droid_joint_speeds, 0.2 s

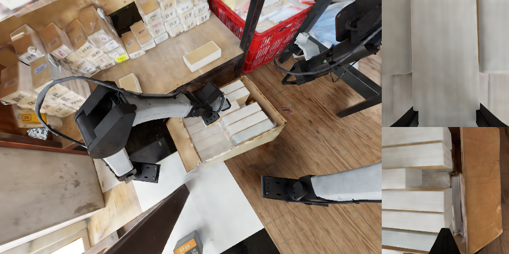R joints -1 104 88 -64 -22 -26, 379 -267 141, 18 36 -91, 47 -85 -24, 0. L joints -46 118 69 -17 6 13, 298 -16 -15, 21 -36 -91, -87 -49 -1, 40. Camera 54 -10 567, 29 17 -94, 10 -98 -15

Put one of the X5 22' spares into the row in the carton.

[0.00, 0.00, 0.00, 0.00, 0.01, 0.01, 1.00, 0.00, 0.12, -0.08, 0.24, 0.01, 0.00, 0.85]
